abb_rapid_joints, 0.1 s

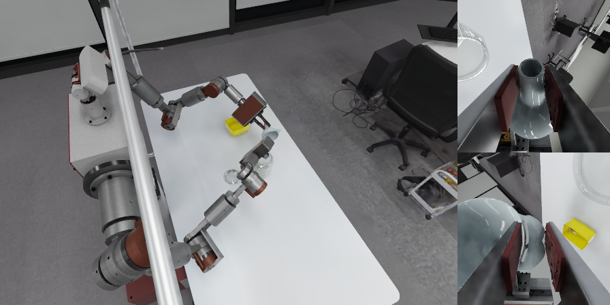R joints 124 -98 -102 -86 30 64 93, 589 4 250, 64 64 -43, -63 11 -77, 19. L joints -118 -95 123 -104 -25 71 -106, 631 68 282, 51 -68 -52, 64 -10 76, 21. Camera 171 -626 1180, 21 55 -81, 93 -36 0
T_ROB_R: MoveAbsJ [124.5,-98.3,-101.8,-86.0,30.2,63.8,93.1], vmax, fine, tool0;
T_ROB_R: g_MoveTo 19.4;
T_ROB_L: MoveAbsJ [-117.6,-95.2,123.4,-103.5,-25.0,71.0,-106.2], vmax, fine, tool0;
T_ROB_L: g_MoveTo 21.2;

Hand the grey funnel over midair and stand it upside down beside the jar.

T_ROB_R: MoveAbsJ [124.5,-98.4,-101.9,-86.0,30.2,63.7,93.2], vmax, fine, tool0;
T_ROB_R: g_MoveTo 5.0;
T_ROB_L: MoveAbsJ [-117.8,-95.1,123.2,-103.3,-25.8,71.0,-105.6], vmax, fine, tool0;
T_ROB_L: g_MoveTo 4.6;
